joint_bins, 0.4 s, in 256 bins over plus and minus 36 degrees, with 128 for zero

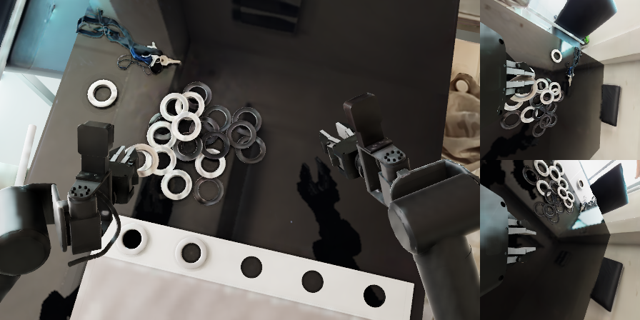R joints -21 -29 24 -115 -31 73 7, 490 -113 128, 52 42 -74, 62 -78 0, 29. L joints 20 40 4 -139 79 53 58, 359 262 138, 66 6 -75, 8 -100 -1, 13. Camera 185 3 968, 25 6 -97, 22 -98 0

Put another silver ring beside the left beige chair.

128 128 128 128 128 128 128 71 137 115 147 162 99 111 97 0
